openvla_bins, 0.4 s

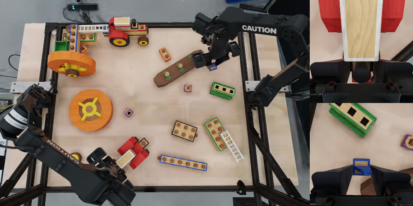R 248 -161 786, 9 41 91, -95 30 -4, 31. L -151 252 693, 0 20 98, 68 72 -14, 31. Camera 805, 0 -20 -98

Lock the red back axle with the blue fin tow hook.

124 128 128 130 128 130 0 128 128 128 128 128 128 0
